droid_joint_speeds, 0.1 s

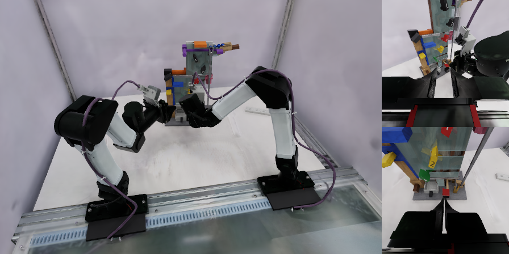R joints 53 110 58 22 58 26, 379 -30 107, 95 -15 -26, -16 -99 -1, 0. L joints -27 81 17 74 17 -3, 314 87 200, 71 -69 17, -70 -72 1, 36. Camera -472 137 727, 76 -14 -63, -17 -98 0

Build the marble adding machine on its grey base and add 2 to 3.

[-0.05, 0.04, 0.01, 0.04, -0.03, -0.04, 1.00, 0.00, 0.00, 0.00, 0.00, 0.00, 0.00, 0.60]
